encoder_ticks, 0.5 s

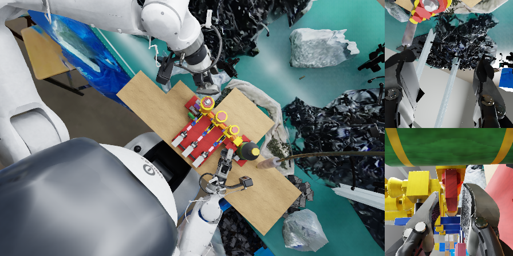R joints -122 -74 84 -108 8 -24 11, 333 -162 135, 93 37 0, 0 0 -100, 22. L joints -50 -51 33 -101 136 11 52, 411 50 416, 6 -54 -84, 81 52 -27, 58. Camera 241 -31 985, 6 6 -100, 69 -73 0
664,1207,3006,817,2139,1779,2170,22,1482,1471,2427,902,3591,2177,2635,58

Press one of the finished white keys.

629,1216,3017,808,2146,1758,2173,23,1482,1471,2427,902,3591,2177,2635,58
